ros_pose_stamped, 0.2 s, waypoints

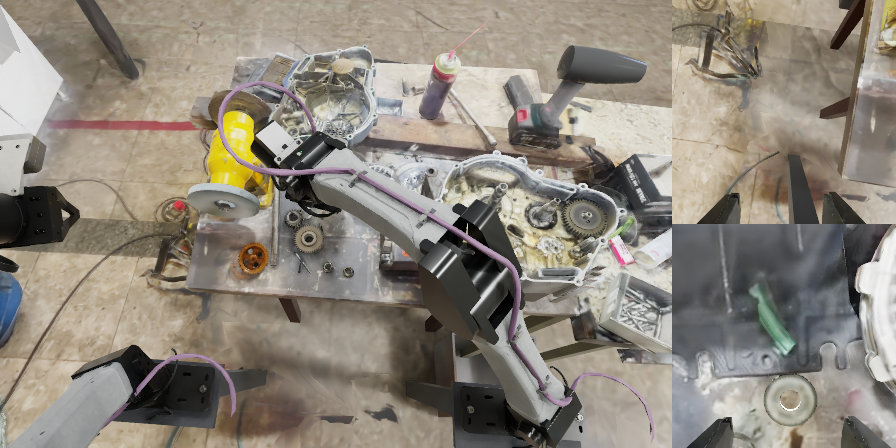R 369 50 57, 36 -7 -93, -21 -98 0, 40. L 216 394 251, 40 6 -91, 17 -99 0, 30. Camera 51 3 723, 35 2 -93, 7 -100 0
right_pose: {position: {x: 0.3689, y: 0.0500, z: 0.0570}, orientation: {x: 0.977, y: -0.106, z: 0.184, w: 0.018}}
right_gripper: {position: 0.0396}
left_pose: {position: {x: 0.2163, y: 0.3944, z: 0.2509}, orientation: {x: -0.975, y: -0.082, z: -0.207, w: 0.015}}
left_gripper: {position: 0.0302}

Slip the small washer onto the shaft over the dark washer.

right_pose: {position: {x: 0.3729, y: 0.0527, z: 0.0296}, orientation: {x: 0.976, y: -0.107, z: 0.186, w: 0.021}}
right_gripper: {position: 0.0394}
left_pose: {position: {x: 0.2163, y: 0.3942, z: 0.2508}, orientation: {x: -0.975, y: -0.082, z: -0.206, w: 0.015}}
left_gripper: {position: 0.0308}
